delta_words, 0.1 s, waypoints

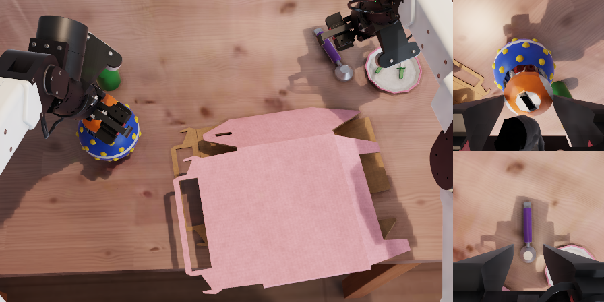R 214 789 556, -14 94 31, 91 0 41, 39. L -201 760 388, 11 95 30, -82 -9 57, 64. Camera 885, 0 92 39, 100 0 0

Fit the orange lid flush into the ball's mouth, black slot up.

R right 1 up 1 tipaway 0 open 2 L right 1 down 2 near 2 tipnear 1 cw 1 close 11
